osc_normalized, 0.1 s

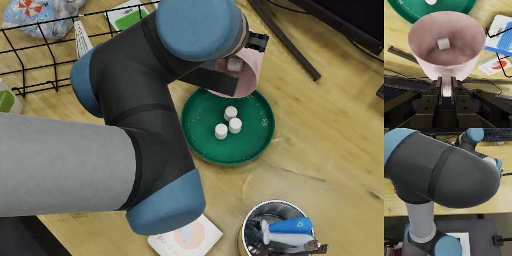R 644 -64 193, 58 25 -78, -40 92 1, 12. Camera 284 -315 704, 33 31 -89, 69 -73 0

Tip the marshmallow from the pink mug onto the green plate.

[-0.032, -0.015, -0.008, 0.028, -0.053, -0.001, 1.00]
